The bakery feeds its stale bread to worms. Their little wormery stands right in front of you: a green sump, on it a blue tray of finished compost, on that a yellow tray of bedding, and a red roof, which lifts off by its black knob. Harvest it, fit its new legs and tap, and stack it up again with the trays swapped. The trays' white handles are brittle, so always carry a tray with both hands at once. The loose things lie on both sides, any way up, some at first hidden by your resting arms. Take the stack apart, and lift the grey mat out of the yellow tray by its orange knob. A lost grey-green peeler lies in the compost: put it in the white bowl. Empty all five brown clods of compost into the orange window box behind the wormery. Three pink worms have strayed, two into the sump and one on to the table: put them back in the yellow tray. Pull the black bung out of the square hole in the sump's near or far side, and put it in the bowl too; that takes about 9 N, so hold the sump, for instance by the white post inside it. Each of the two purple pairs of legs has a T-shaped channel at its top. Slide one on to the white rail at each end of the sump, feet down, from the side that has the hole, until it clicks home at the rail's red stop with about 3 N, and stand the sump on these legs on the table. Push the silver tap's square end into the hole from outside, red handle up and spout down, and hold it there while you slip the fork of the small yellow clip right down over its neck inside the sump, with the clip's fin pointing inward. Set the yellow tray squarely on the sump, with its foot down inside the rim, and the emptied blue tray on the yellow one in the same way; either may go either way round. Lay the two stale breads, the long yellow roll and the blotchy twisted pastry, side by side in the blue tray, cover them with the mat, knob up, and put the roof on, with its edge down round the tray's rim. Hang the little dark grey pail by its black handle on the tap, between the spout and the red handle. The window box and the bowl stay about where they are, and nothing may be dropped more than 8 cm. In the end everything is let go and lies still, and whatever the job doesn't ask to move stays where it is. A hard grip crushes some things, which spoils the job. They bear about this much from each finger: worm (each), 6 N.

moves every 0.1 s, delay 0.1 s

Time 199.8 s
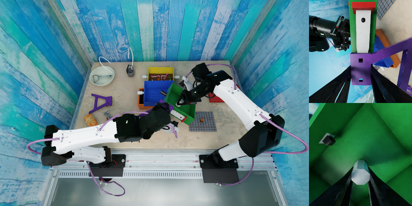C561 R536664341443582498578554532026 L516644326543548576453584473039

R497498499 L506503495
R497498499 L506503495
R497498499 L506503495
R497498499 L506503496
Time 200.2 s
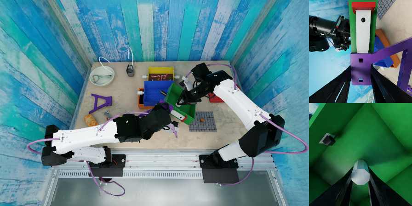C561 R536664340443582498578554532026 L516644325543548577453584473039

R497498499 L506502496
R497498500 L505502497
R497498500 L505502497
R497498500 L504502497
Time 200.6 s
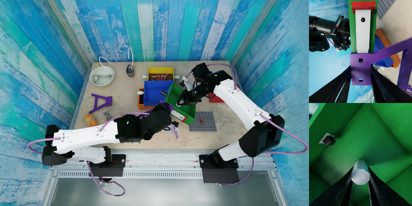C561 R536664340443582498578554532026 L516644325542548577453584474039

R497498500 L504502497
R497498500 L501501499
R497498500 L499500500
R497498500 L498499500
R497498500 L496499501498503499490
R497498500 L493498502498503499490
R497498500 L493498501498503499490
R498499501 L494499501499503500490
L495500501
